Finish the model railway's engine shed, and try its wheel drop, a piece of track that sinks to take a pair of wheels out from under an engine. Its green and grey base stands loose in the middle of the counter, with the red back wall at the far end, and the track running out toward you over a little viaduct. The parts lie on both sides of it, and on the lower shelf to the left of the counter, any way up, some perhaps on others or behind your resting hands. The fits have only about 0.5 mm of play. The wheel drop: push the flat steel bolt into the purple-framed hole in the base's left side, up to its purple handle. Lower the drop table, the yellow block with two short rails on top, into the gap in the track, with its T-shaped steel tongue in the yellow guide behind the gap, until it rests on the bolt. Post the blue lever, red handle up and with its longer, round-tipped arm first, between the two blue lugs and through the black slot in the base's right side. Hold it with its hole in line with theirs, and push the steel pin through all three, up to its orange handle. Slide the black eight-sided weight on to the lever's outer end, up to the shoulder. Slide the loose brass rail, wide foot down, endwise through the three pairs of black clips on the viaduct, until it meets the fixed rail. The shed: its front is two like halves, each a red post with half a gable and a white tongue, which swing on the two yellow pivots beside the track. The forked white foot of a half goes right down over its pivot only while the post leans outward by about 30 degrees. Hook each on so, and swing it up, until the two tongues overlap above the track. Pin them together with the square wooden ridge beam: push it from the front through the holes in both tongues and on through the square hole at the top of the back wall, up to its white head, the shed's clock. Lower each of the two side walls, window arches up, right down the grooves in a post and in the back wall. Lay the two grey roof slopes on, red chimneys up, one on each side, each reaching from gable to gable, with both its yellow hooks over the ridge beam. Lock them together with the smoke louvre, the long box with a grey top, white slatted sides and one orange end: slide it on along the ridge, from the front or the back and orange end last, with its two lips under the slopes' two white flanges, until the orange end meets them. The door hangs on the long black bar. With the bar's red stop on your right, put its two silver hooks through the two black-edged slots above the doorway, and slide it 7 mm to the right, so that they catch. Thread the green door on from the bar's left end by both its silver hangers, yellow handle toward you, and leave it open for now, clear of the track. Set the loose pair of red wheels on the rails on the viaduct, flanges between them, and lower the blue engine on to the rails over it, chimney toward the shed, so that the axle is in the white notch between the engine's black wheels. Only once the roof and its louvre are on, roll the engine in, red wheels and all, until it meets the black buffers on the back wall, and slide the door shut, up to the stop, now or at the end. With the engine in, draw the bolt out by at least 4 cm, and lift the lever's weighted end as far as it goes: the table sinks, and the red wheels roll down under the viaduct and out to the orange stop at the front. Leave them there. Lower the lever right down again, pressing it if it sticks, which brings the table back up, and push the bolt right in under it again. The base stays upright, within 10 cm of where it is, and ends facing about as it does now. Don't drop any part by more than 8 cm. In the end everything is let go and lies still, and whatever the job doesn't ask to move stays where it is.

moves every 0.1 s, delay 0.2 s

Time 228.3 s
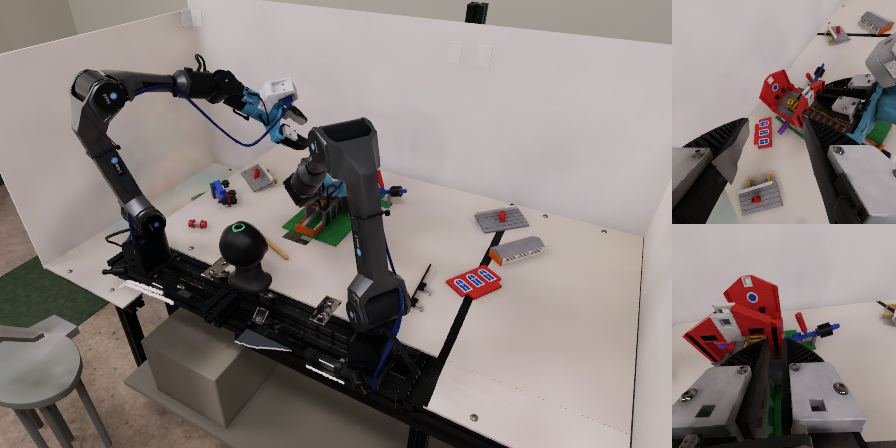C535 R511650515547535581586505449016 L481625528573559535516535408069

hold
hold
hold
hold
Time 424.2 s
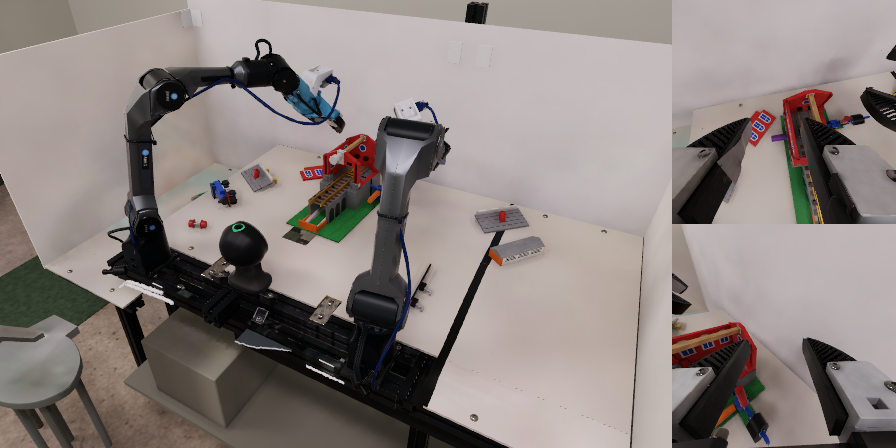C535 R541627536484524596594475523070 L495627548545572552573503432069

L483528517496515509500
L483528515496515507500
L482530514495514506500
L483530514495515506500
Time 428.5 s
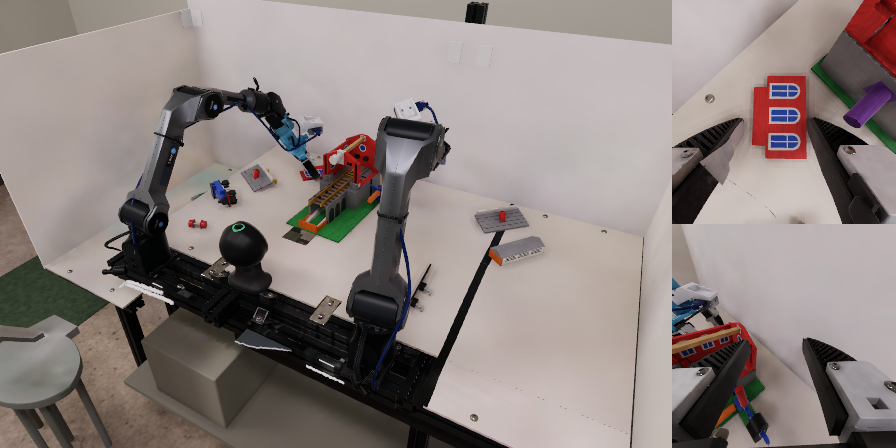C535 R541627536484524596594475523070 L484673567548587513526500403083

L503501498
L503501498
L502501499
hold
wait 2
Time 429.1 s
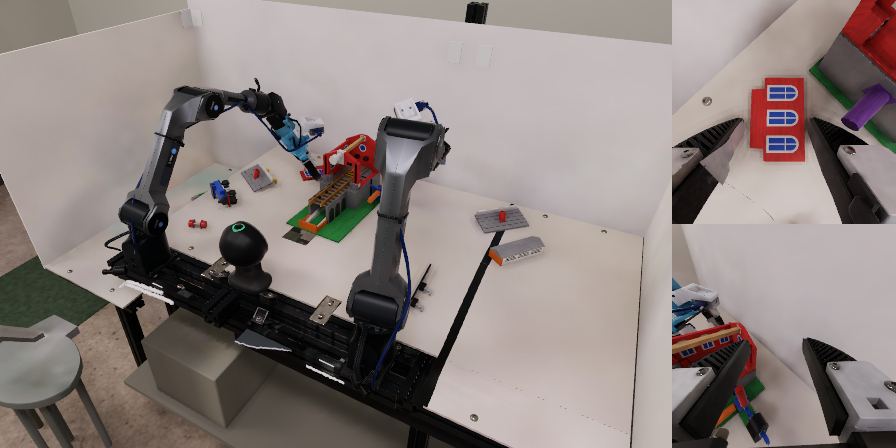C535 R541627536484524596594475523070 L485673566548587512525500403083

hold
L499501500
L499502500
L499502499500500500460
L499502499500500500460
L499502499500500500460
L499502498499500500460
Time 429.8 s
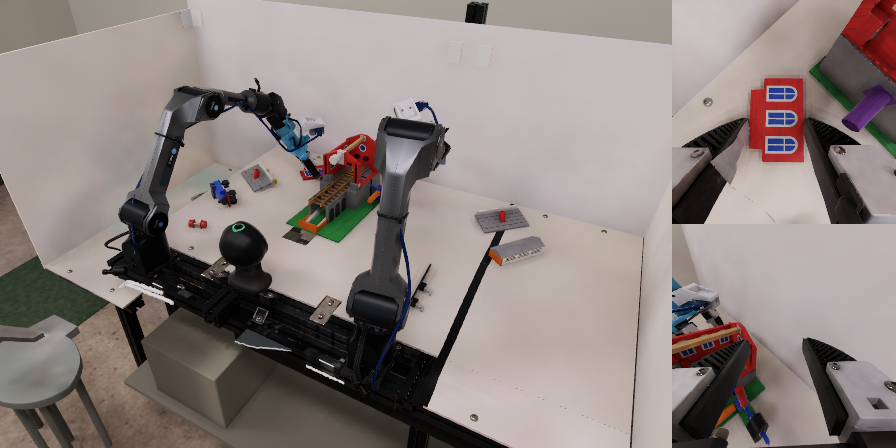C535 R541627536484524596594475523070 L485673566548587513526500403070

L499502498499500500460
L498502498
L498502498
L498502498
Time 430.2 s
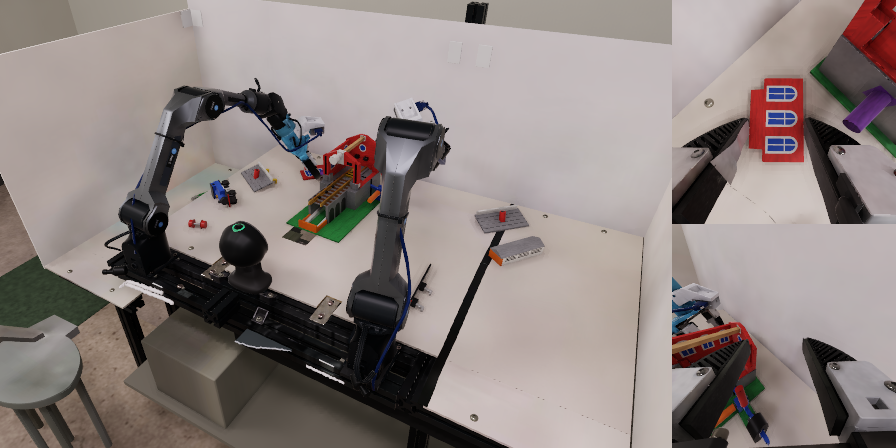C535 R541627536484524596594475523070 L485673567549586513525500403070

L498502498
L498502498
L498502499
L498502499
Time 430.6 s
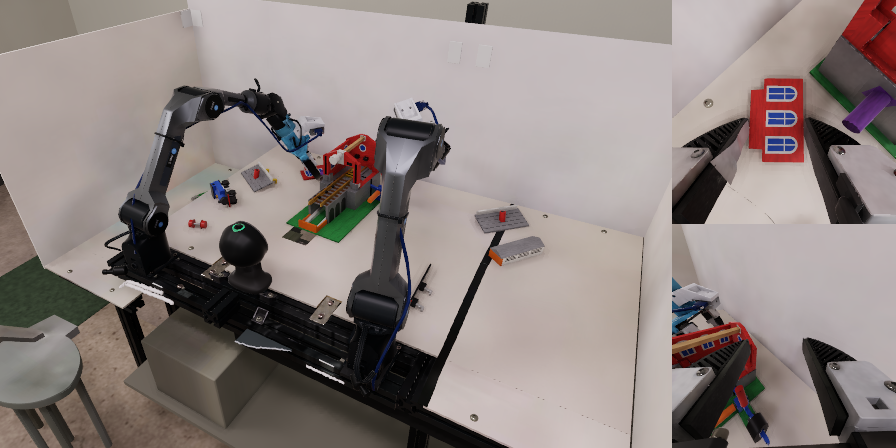C535 R541627536484524596594475523070 L485673566549586513526500403070

L498501499
L499501499
L499501499
L499501499
L499501499
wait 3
R518488496501507498500 L499490499
R535476491502515497500 L499478499
R549467483502521496500 L495459497502501501490
R555463478502524496500 L493440496505501500490
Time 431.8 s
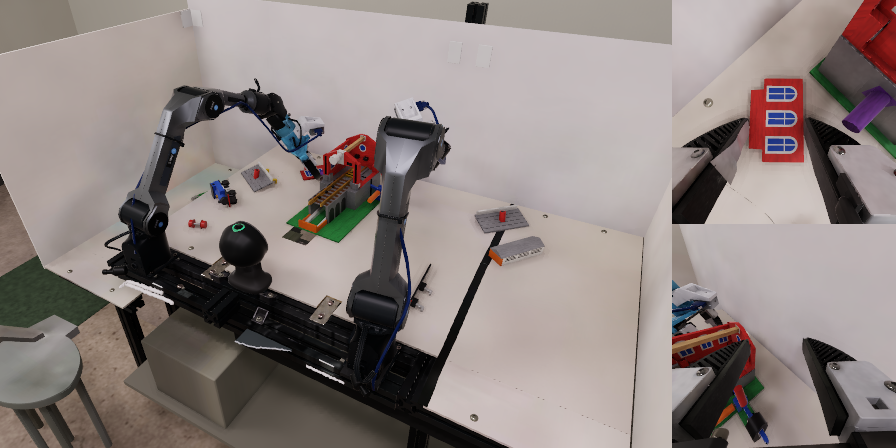C535 R543626535487524596595474520070 L485673566549586512526499403070

R549469476501522497500 L495432497508500498490
R542476475499519499500 L499431498510500496490
R536481475499517499500 L500437497509500496490
R525488482499512500500 L503454497507500497490
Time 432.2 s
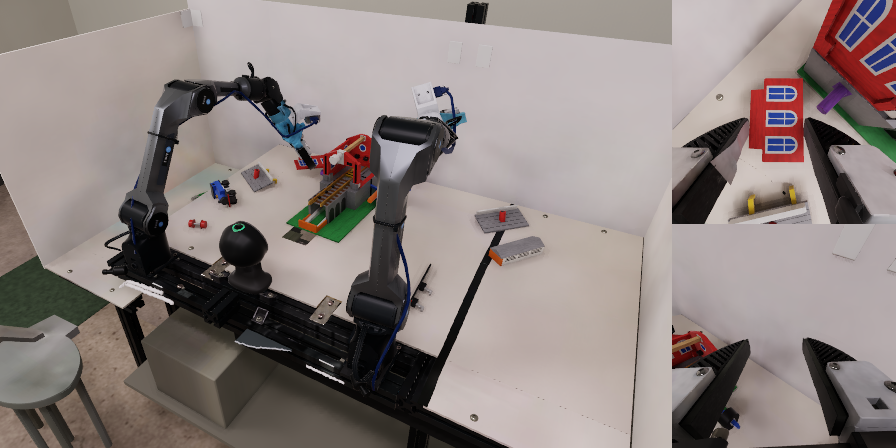C535 R557616530508522597595470498070 L481662563546588511523500403070

R523488480499512500500 L505455495507501496490
R525487475499513501500 L507451492508501496490
R528485470498515501500 L508445490509501495490
R522488477499511501500 L508453493508501495490
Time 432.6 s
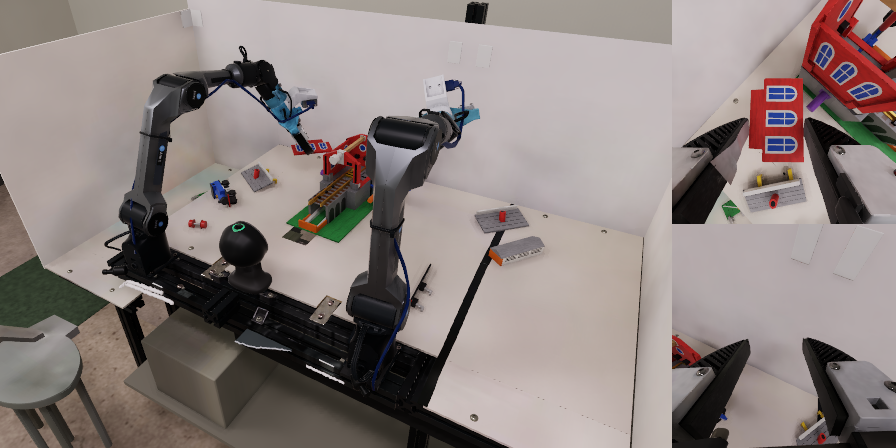C535 R567610523525523594594470483070 L480648560547587516523506403070

R520490475498511501500 L512453492508502494490
R520491470497512502500 L514452489508502493490
R523490464497514502500 L517447485508503492490
R518492472498511502500 L515454489507502492490
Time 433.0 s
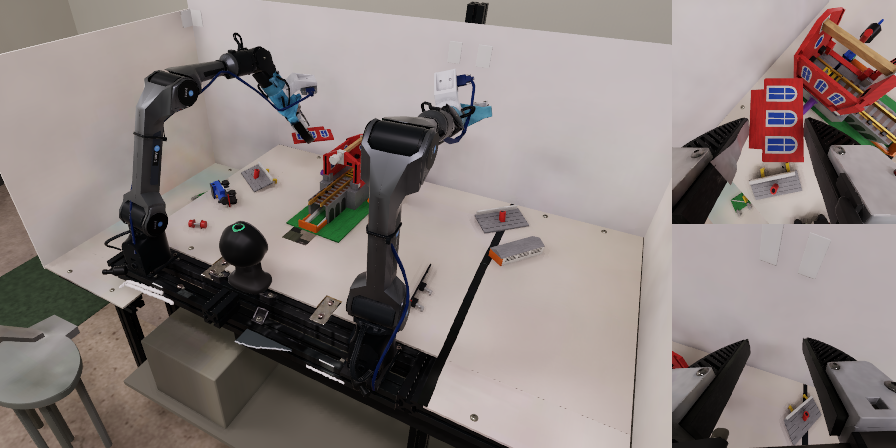C535 R574606515537525590591471471070 L481637557549585519520510403070

R515493470498511504500 L518456487507503492490
R513495466497512505500 L522456484507503491490
R515495459497513506500 L526453480507504490490
R512496468497510504500 L522459484506503491490
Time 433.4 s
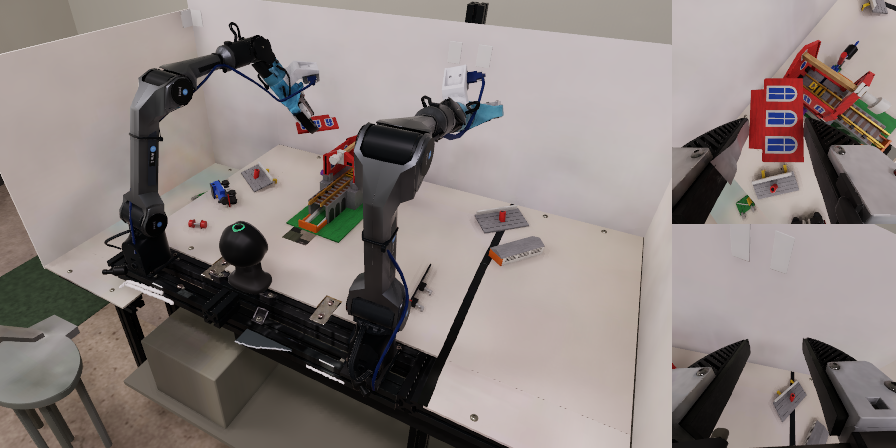C535 R579603506548528583587472460070 L485628552554582521517514403070

R507499481498506503500 L524462482506504490490
R502500492 L529464479505506490490
R501500496 L534463475505507489490
R501499497 L529465481505505490490
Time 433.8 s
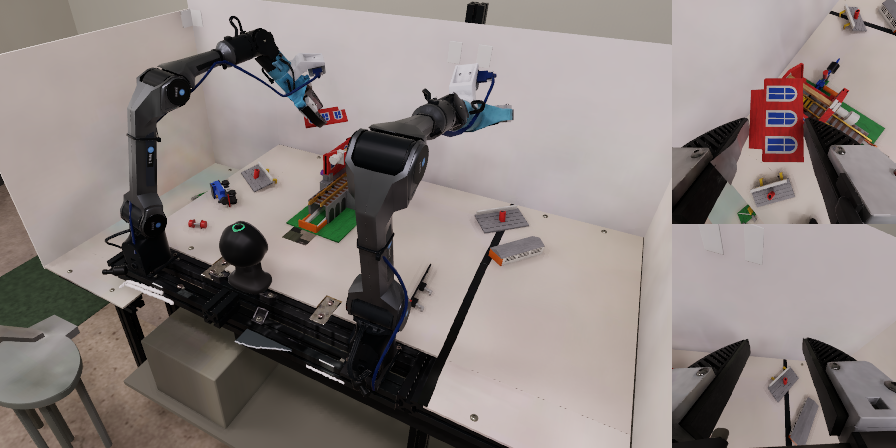C535 R582601497554533577584475452070 L491621546558578521513517402070

R501498498 L530471480504506490490
R501498498 L533474478503506490490
R500498498 L538476473503507490490
R501499498 L532478480503506491490
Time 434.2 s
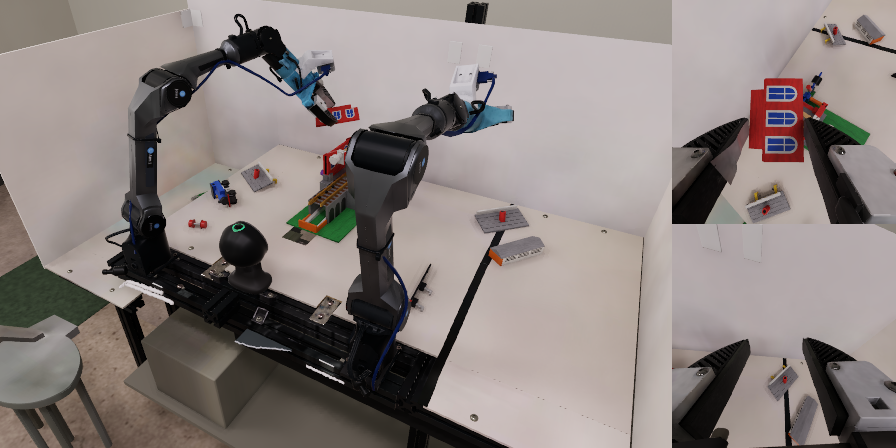C535 R583602496554533577584475451070 L499616538563575517506517402070

L531485480502506492490
L532491478501506493490
L537494473501508493490
L530492479501506494490
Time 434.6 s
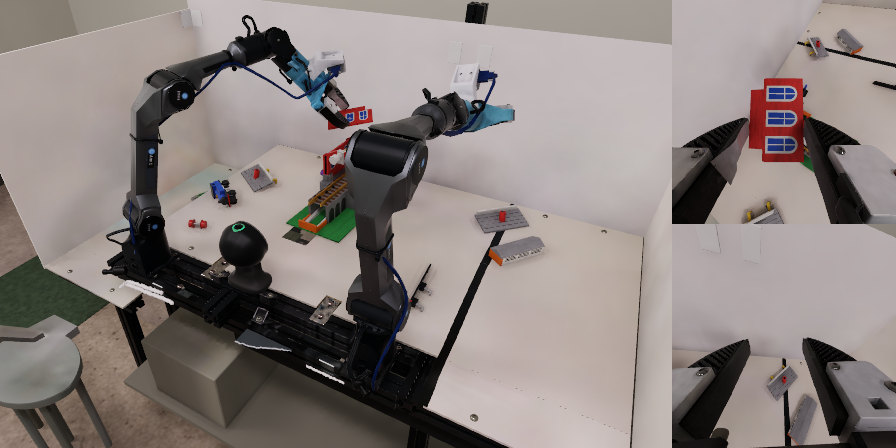C535 R583601496555533577584475451070 L506615531567573512499517402070

L529495479501506494490
L529498478501506495490
L532501473501507495490
L527498479500506495490
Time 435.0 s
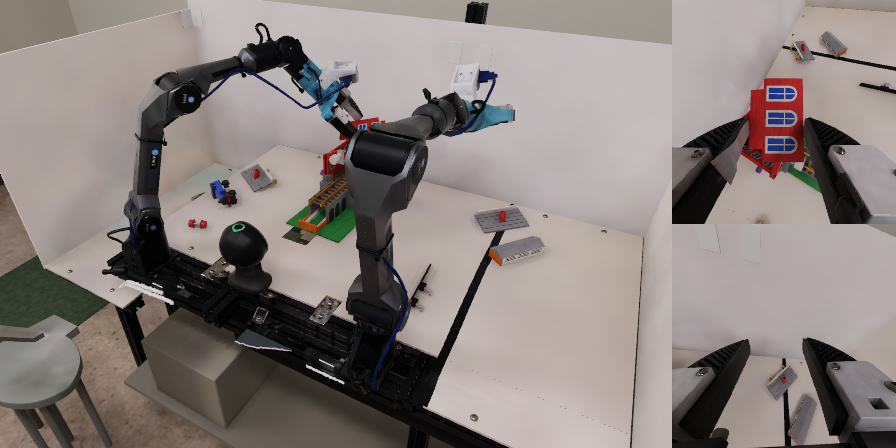C535 R583601496555533577584475451070 L515619522568573505490516402070

L525501479500506496490
L524505478500506497490
L526509473500507498490
L522503479500505497490
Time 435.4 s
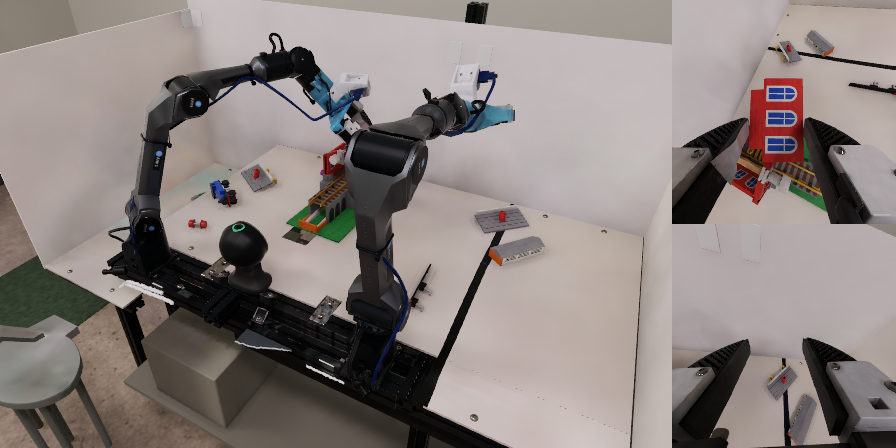C535 R583601496555533577584475451070 L521625514566575498482513402070

L521505478500505497490
L520508477500505498490
L521513473500506499490
L518509479500505498490
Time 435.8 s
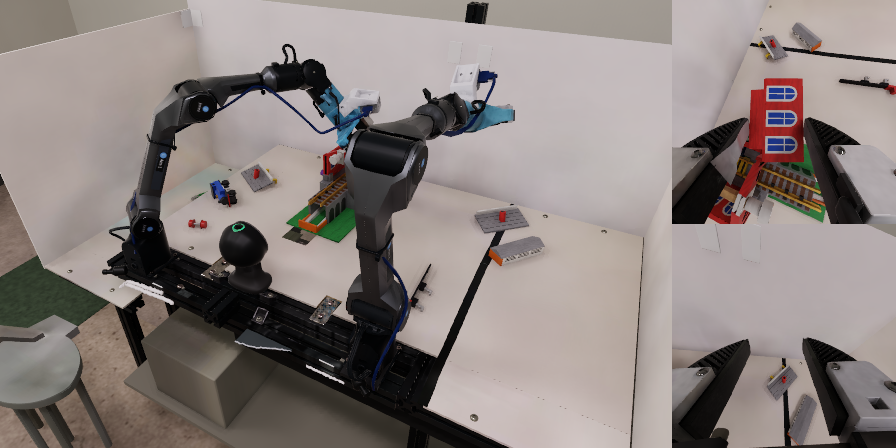C535 R583601496555533577584475451070 L525632506563577492475511404070

L516513479500505499490
L515516478499505500490
L515520474499506501490
L513514479499504500490
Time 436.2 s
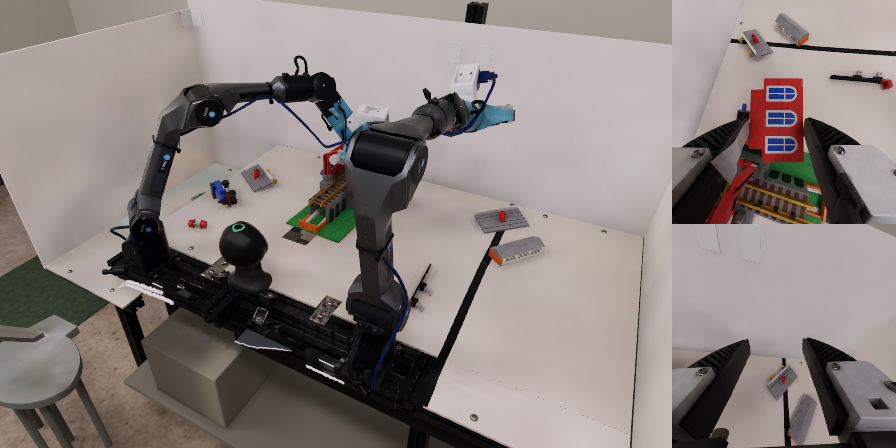C535 R583601496555533577584475451070 L528638499560579487468509406070

L511516478500505501490
L510518477500505501490
L509522473500506502490
L508516479500505501490
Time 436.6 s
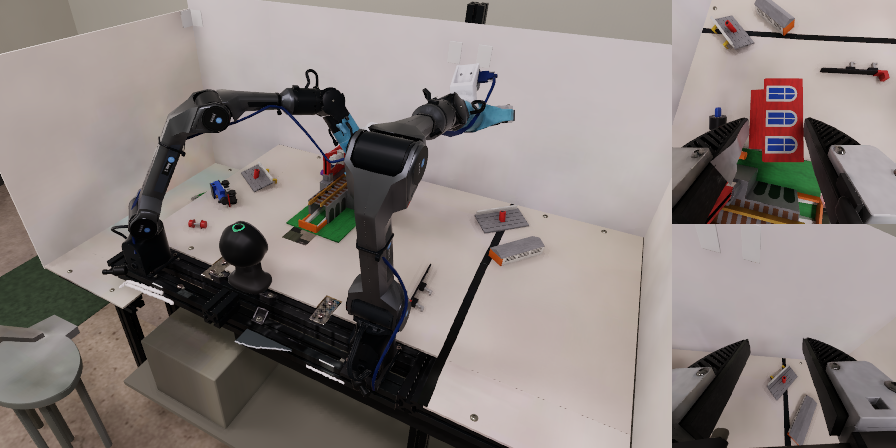C535 R583601496555533577584475451070 L529647491554582482462505408070

L507517481500505501490
L507518483500504501490
L506518483500504501490
L507515484500503500490
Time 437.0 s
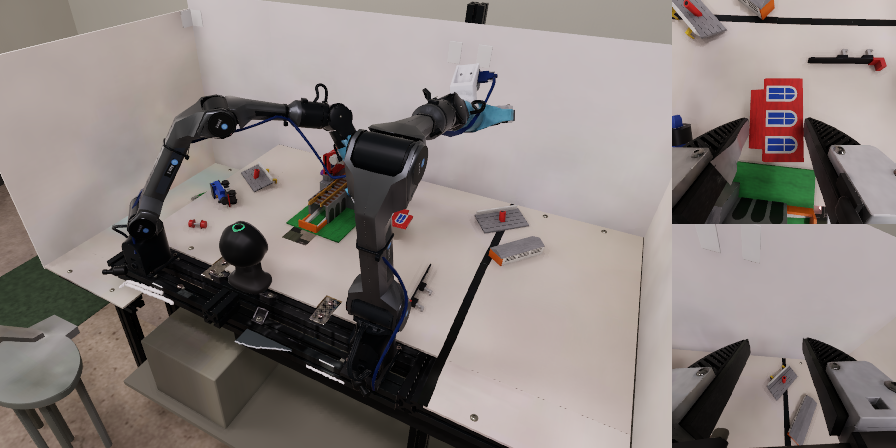C535 R583601496555533577584475451070 L529657483546586477455501411070

L508511489
L509508494501501497490
L510505497501500496490
L511503498500500496490
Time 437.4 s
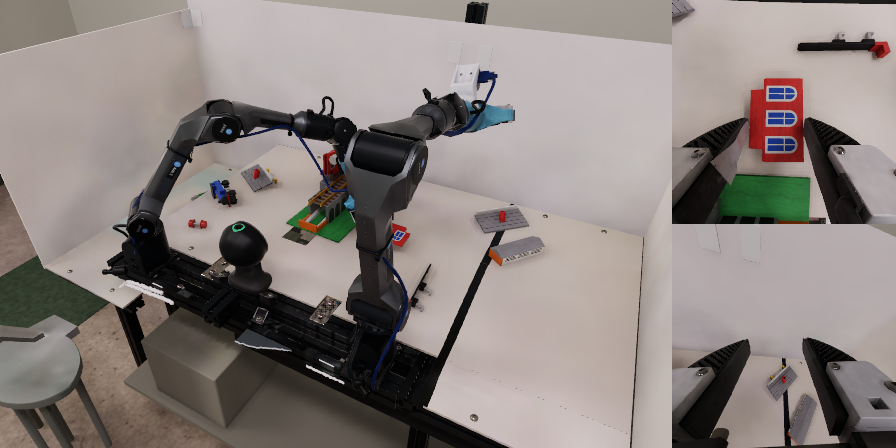C535 R583601496555533577584475451070 L528664479541588475451498413070

L511502497500500496490
L510501497500500496490
L510501497500499496490
L510502497500499496490
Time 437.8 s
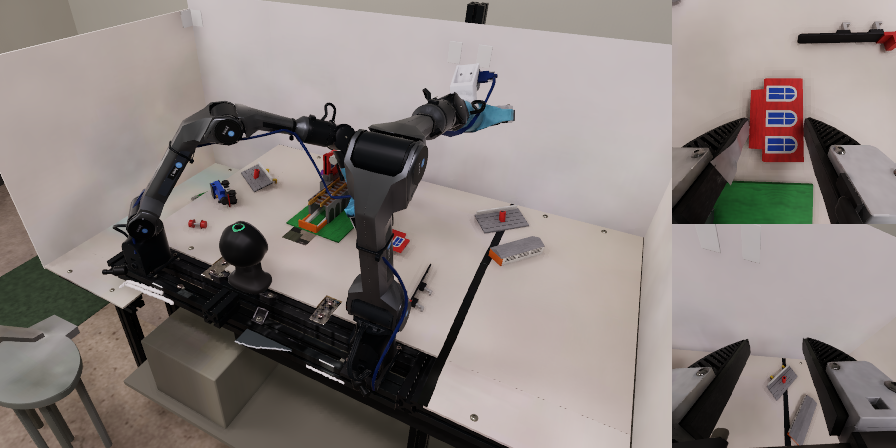C535 R583601496555533577584475451070 L527668478540588475450498413070

L510499497500499496490
L510496497500500496490
L510494498500500496490
L511493498500499495490
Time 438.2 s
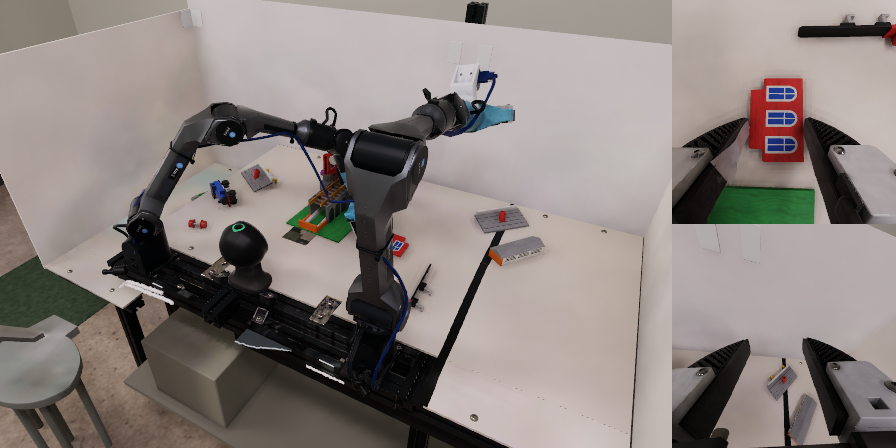C535 R583601496555533577584475451070 L527671478540588475450498413070

L511492498500499495490
L511492498500499495490
L508493499500500496490
L506494499
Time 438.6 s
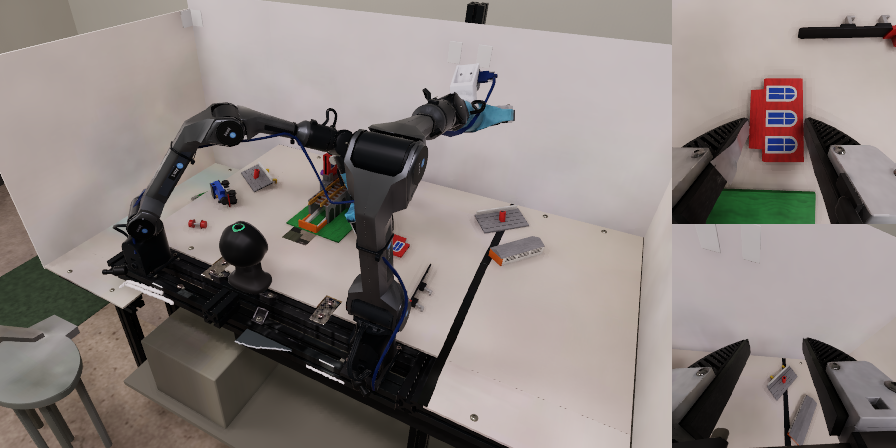C535 R583601496555533577584475451070 L528671478541588475451498413070

L504495500
L503496501
L502497501
L501497501
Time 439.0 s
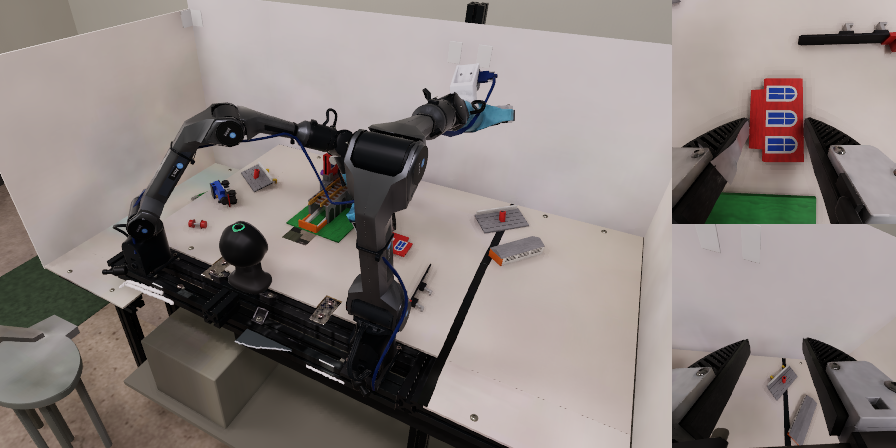C535 R583601496555533577584475451070 L529670477543587475450499413070

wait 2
L500502500
L500505500
L500507500
L499510500500499500490
L498511500
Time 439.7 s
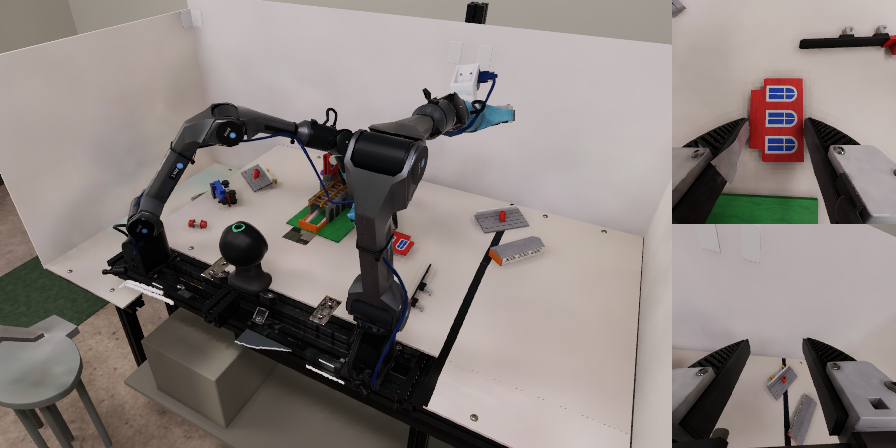C535 R583601496555533577584475451070 L530670477544586475450500413070

L496510499
L496508499
L496508499
L496507498
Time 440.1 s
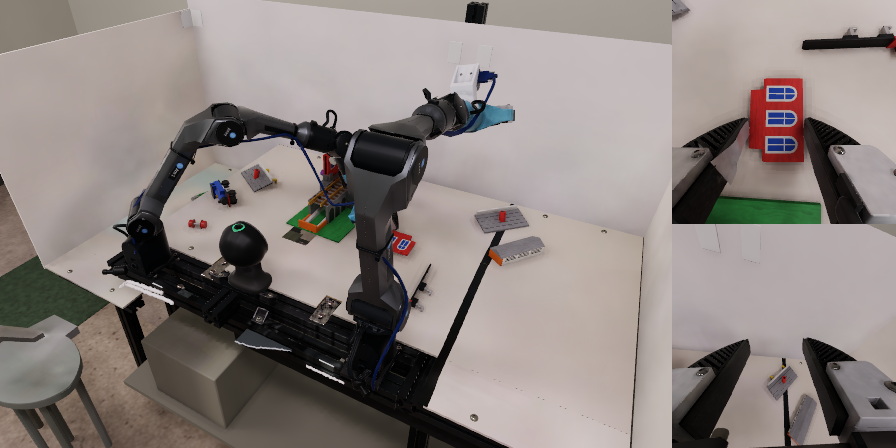C535 R583601496555533577584475451070 L531670478546586476451501413070

L496507498
L497506499
L498505499
L499503500
L499502500
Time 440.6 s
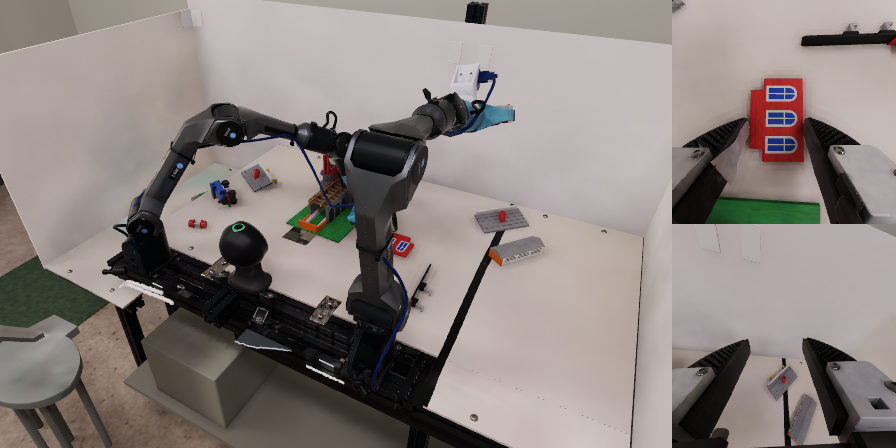C535 R583601496555533577584475451070 L530671478545586475451501413070

hold
hold
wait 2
L500499500500500500523
L500500500500500500523
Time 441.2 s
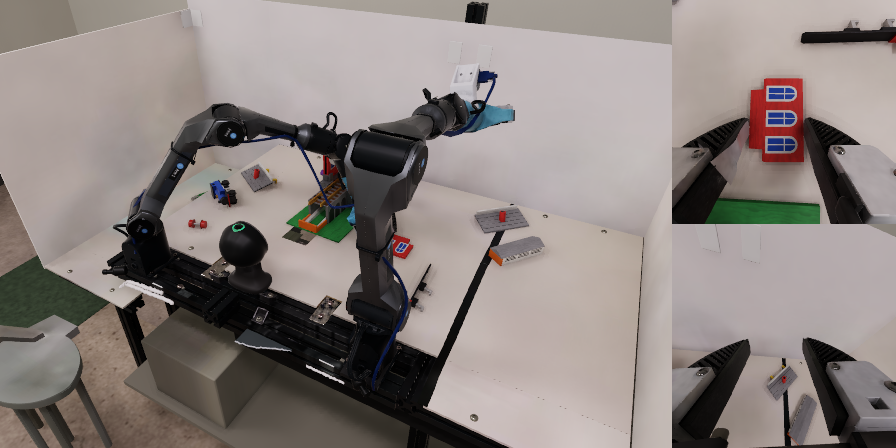C535 R583601496555533577584475451070 L530672477544586475451500413070

L500500500500500500518
hold
hold
hold
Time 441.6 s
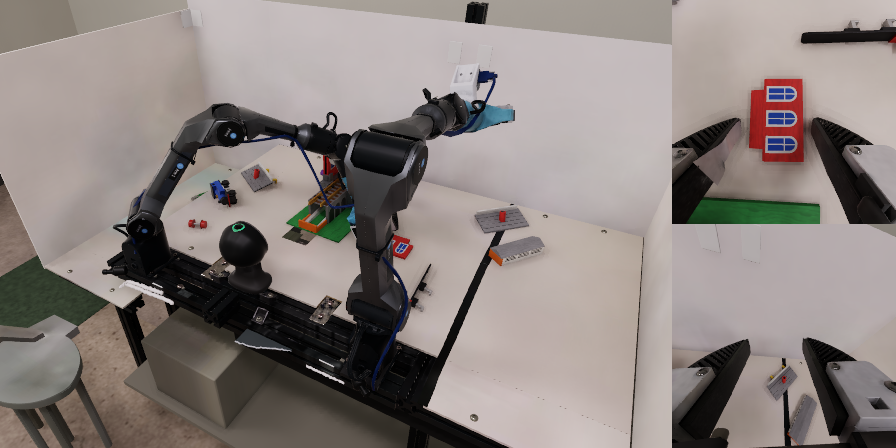C535 R583601496555533577584475451070 L530672477544586475451500413090

hold
L494489503
L489478507
R495514503496501505524 L487468512501497499479
R490529505493502510524 L486459517501496498479
R490531505492502511513 L489465518501495498488
R488533506492502512500 L487466519501494498500
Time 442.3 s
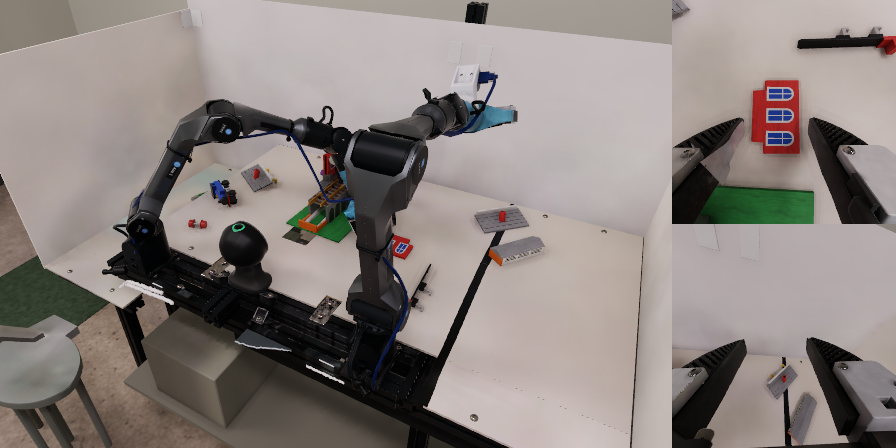C535 R583602496555534576584475451081 L529668478545586475451500413082

R488532505492502512500 L485466521500492498500
R486533504491502512500 L483462523500491498500
R490523503493501508500 L487472516500494499500
R488523502492501508500 L485473518501493499500
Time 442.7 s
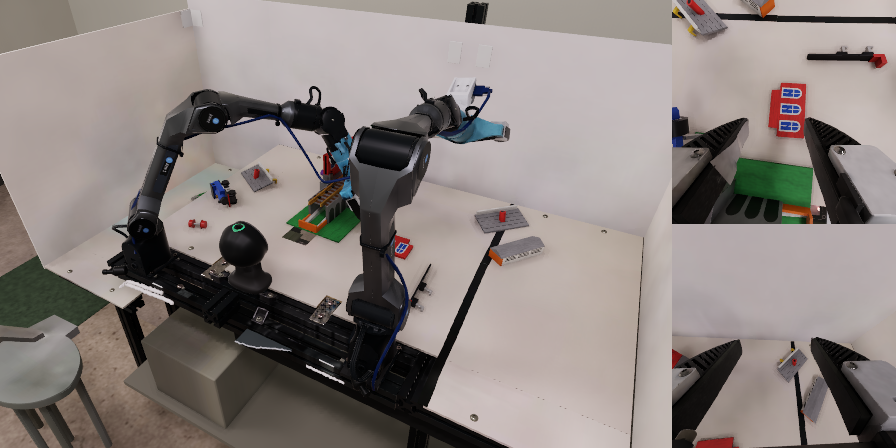C535 R579614496551549571585483450093 L526655484550584480458503409070

R485525502491501509500 L481471521501492498500
R481531502490501510500 L478466524501490498500
R486523502493501507500 L483474518501493499500
R485523500492501508500 L481476520501492499500
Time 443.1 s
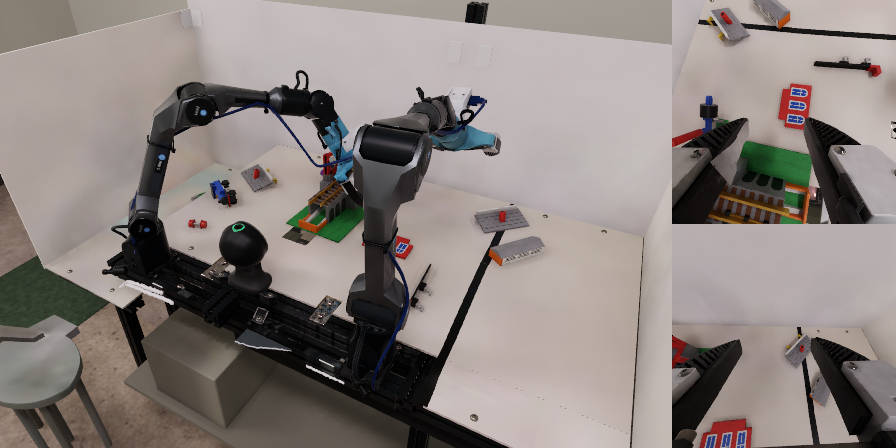C535 R575622496547560565586487450093 L522646489554582484466505406070

R482525499491502509500 L477476523500490499500
R478529498490502511500 L473472526500488499500
R483522499492501508500 L479478520500491499500
R482521497492501508500 L477481521501490499500
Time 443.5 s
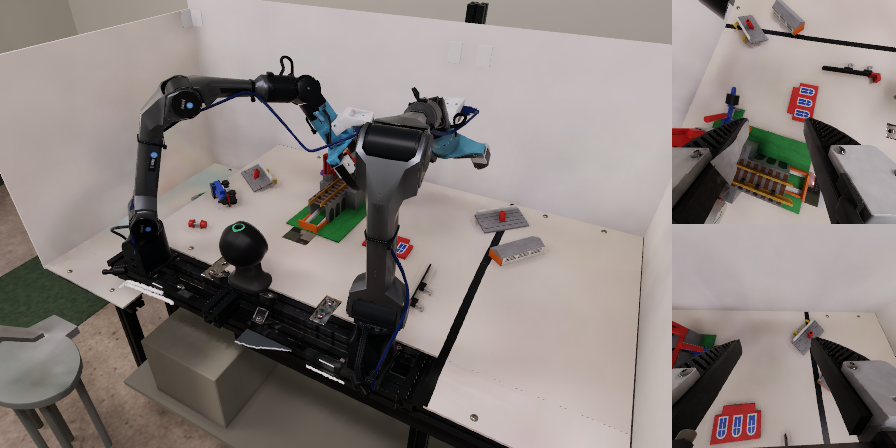C535 R569630496542570558586490450093 L517638495558581490475506403070

R480522496491501509500 L472482524500489500500
R475527495489501510500 L468480528500487499500
R482520497492501507500 L476484523501490499500
R480520495491501507500 L474487523501489500500
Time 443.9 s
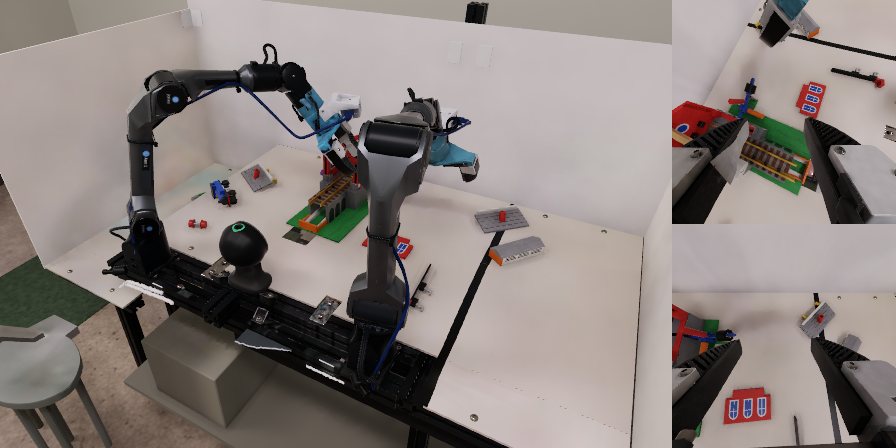C535 R564636494536577552586493450093 L512632501560580496484507401070

R477520493490501508500 L470490525500487500500
R473523491488501510500 L465489529500485500500
R480518494491501508500 L473490524500489500500
R479517493491501507500 L473492524501488500500
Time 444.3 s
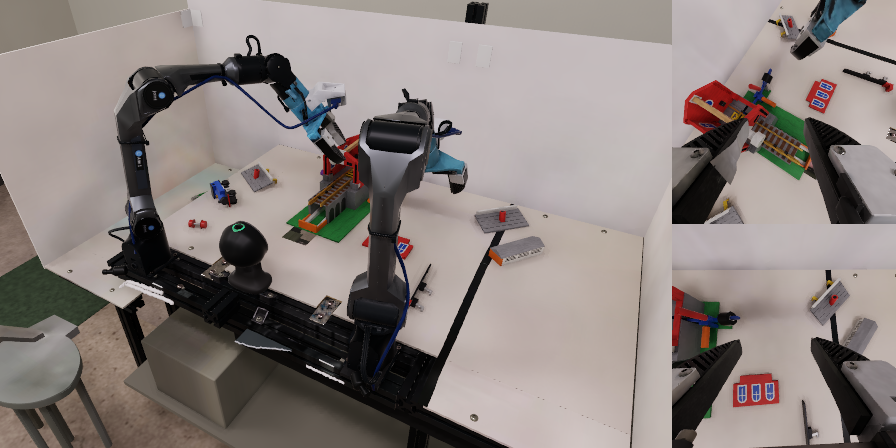C535 R558642492530585543586495450093 L504628508561580503496506400070

R476518491490500508500 L469495526500487501500
R471520488488500509500 L464496529500485501500
R478516491491500507500 L473496524500488501500
R477515490490500507500 L471497523500488501500
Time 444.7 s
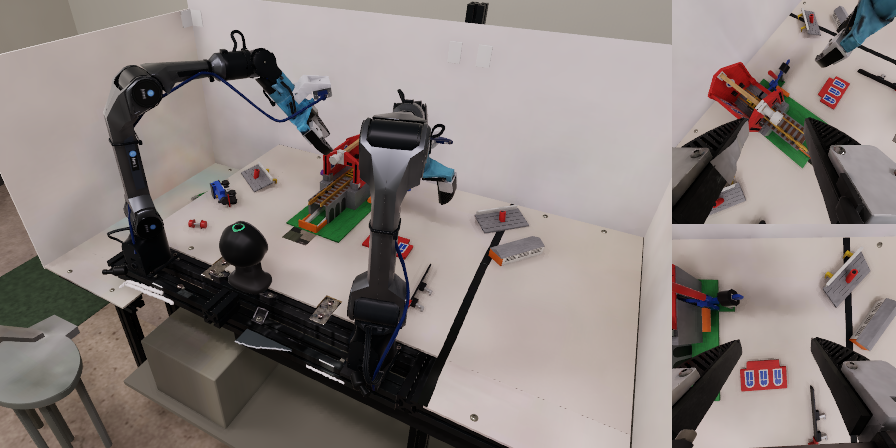C535 R551648489522591534587497450093 L495626515559580510510506401070

R477514489490500507500 L470498522500488501500
R476514488489500507500 L469499522500488502500
R477513489490500506500 L471499521500489502500
R485509492493500504500 L480498515500492501500
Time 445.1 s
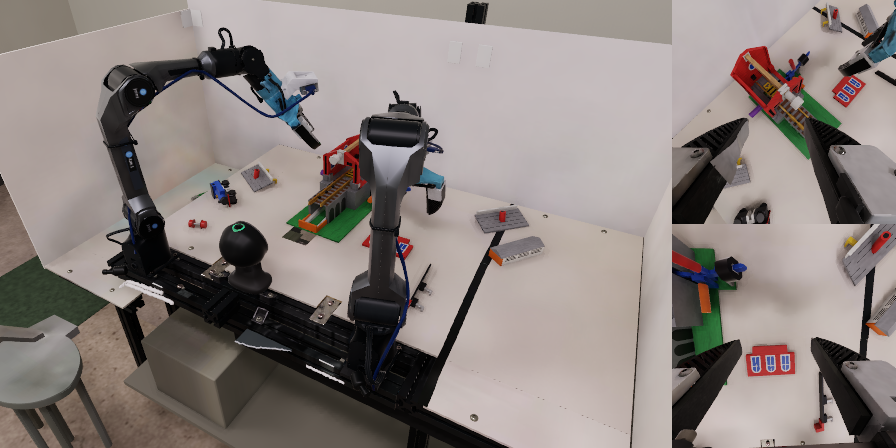C535 R544653486515596525587499450093 L486626522557581517523505403070

R489510495495500503500 L487498508500495501500
R492512497496500502500 L492498503
R492514497495500502500 L494498501
R492515496495500502500 L494498501
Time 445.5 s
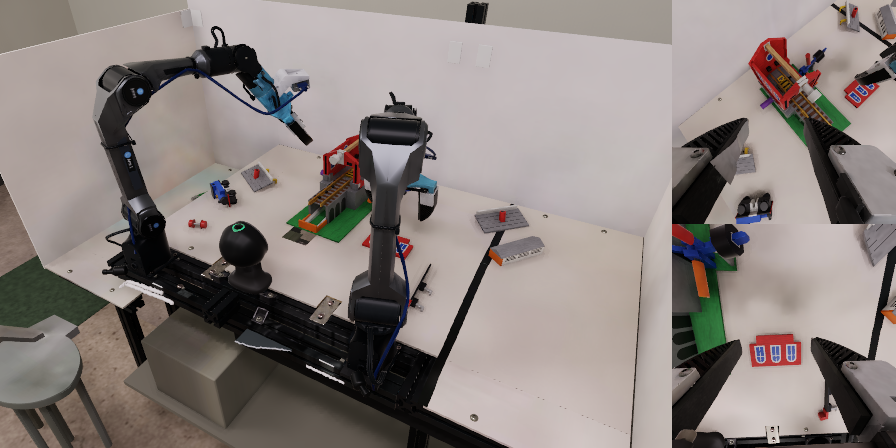C535 R538656483509598518587501451093 L480626528554581522532505405070

R493514496496501502500 L494498501
R493513496496501502500 L495498501
R494513497497500501500 L497500500
R494513497497500501500 L498500500
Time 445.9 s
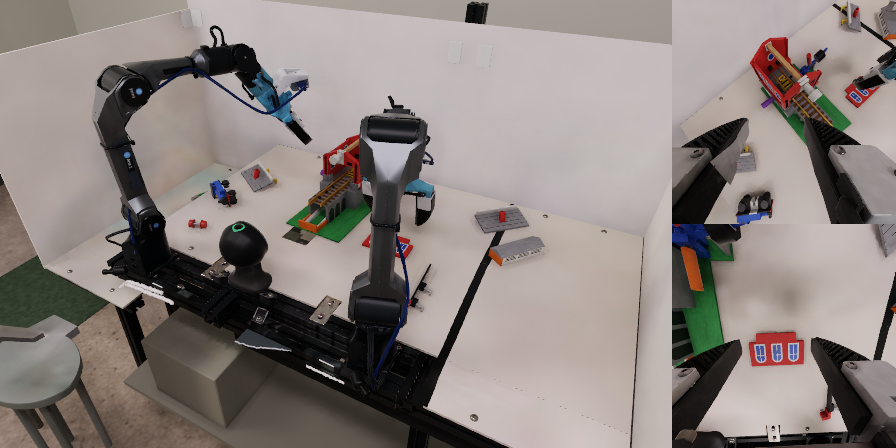C535 R537659483508599514587500451093 L479625528554581523532505406070

R495510498
R496507499
R496505499
R497505499
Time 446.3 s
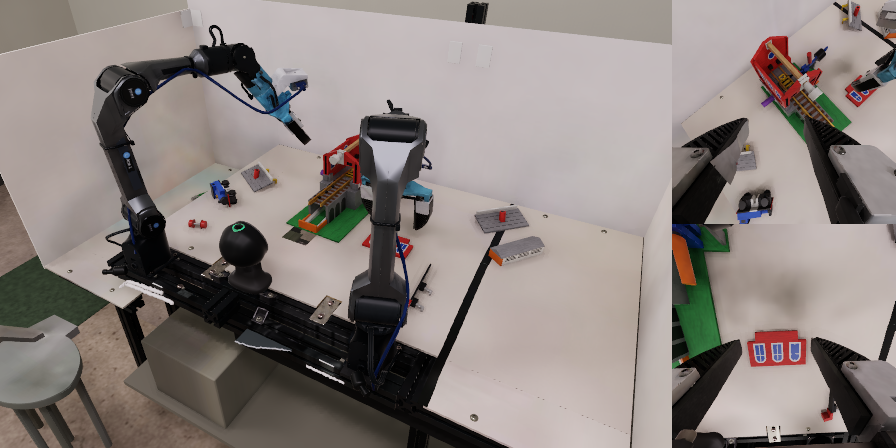C535 R536661482507599513587500451093 L479625528553581523533505406070

R497504499
R497504499
R497504499
R498503499
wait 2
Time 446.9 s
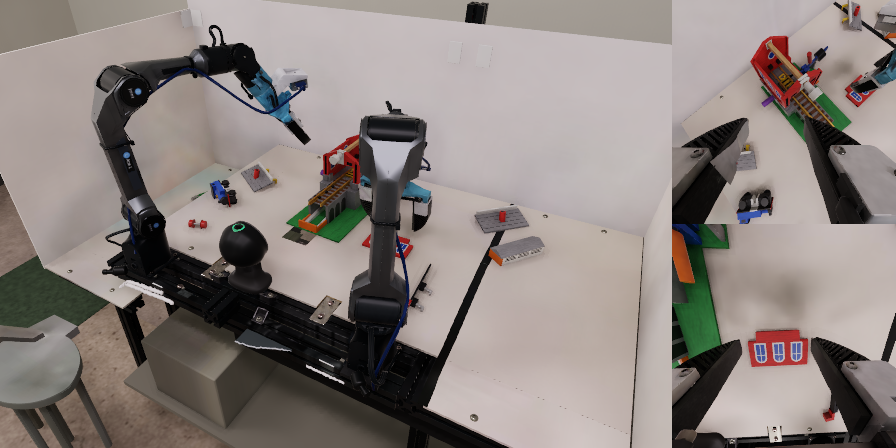C535 R535662482507599512587500451093 L479625528553581523533505406070

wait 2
R501509501
R502516502
R503518502
R503516502
